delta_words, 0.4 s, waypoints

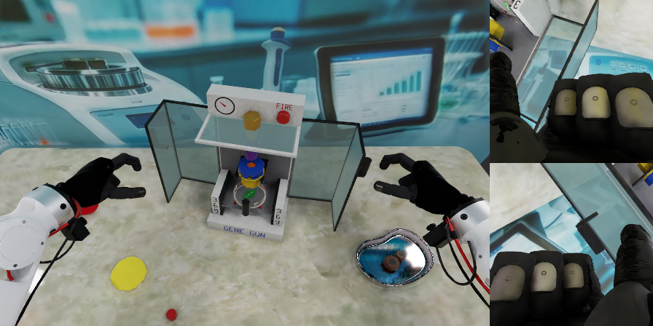R 298 493 435, -85 33 41, -44 -1 -90, 46, tips -45 -97 213, -44 -163 212, -15 -109 143, -2 -110 132, 8 -111 124. L -238 512 436, 82 49 29, -34 2 94, 56, tips -40 93 212, -40 171 211, -10 112 139, 3 112 130, 13 114 120. Camera 715, 0 72 70, 100 0 0

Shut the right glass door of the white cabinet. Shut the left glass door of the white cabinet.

R left 1 up 8 away 30 cw 2 tipright 1 close 3t501499500i501501500 L left 43 up 7 away 48 tipaway 1 cw 7 tipright 4 close 9t503503500i503498500l500500500
